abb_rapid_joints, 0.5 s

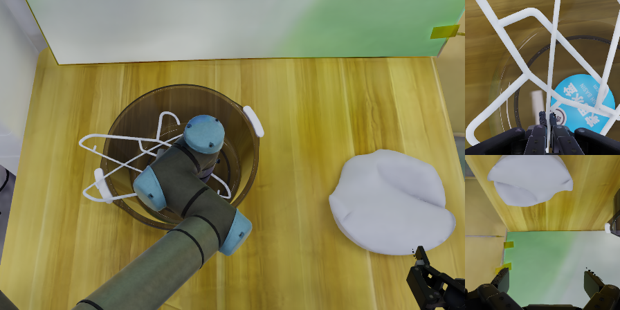R joints 11 -150 127 -86 -34 -69, 375 -368 429, 84 0 -54, -1 100 -1, 88. L joints 53 -63 95 -116 -84 57, 569 80 65, -2 17 -99, 100 -7 -3, 5. Camera 235 -34 1101, 38 1 -92, 6 -100 1
T_ROB_R: MoveAbsJ [11.5,-149.9,127.0,-85.8,-34.3,-68.9], vmax, fine, tool0;
T_ROB_R: g_MoveTo 87.6;
T_ROB_L: MoveAbsJ [52.9,-62.9,95.3,-115.8,-83.5,57.4], vmax, fine, tool0;
T_ROB_L: g_MoveTo 4.7;

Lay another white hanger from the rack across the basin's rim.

T_ROB_R: MoveAbsJ [29.0,-139.4,126.8,-96.5,-41.9,-53.0], vmax, fine, tool0;
T_ROB_L: MoveAbsJ [52.9,-65.9,92.2,-109.6,-83.5,57.4], vmax, fine, tool0;
T_ROB_L: g_MoveTo 0.1;
